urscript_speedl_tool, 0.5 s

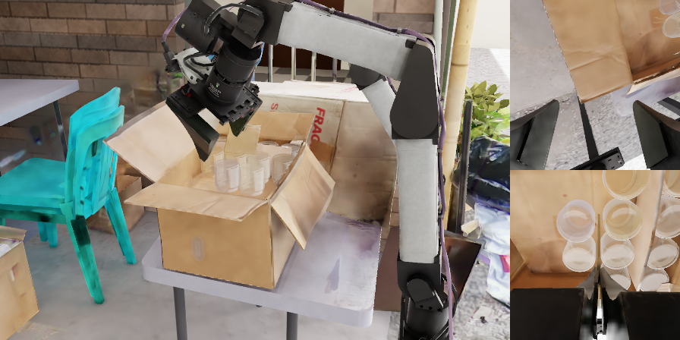R -37 402 1224, -30 95 10, 31 0 95, 2. L -66 322 891, -38 79 47, 58 -19 79, 85. Camera 693, 0 39 92, 100 1 0

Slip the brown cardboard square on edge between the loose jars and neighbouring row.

speedl(in_tool([0.000, 0.000, 0.000, 0.00, 0.00, 0.00]), a=5) # right
rq_move(255) # right
speedl(in_tool([-0.007, -0.026, -0.005, 0.09, 0.00, 0.21]), a=5) # left
rq_move(1) # left
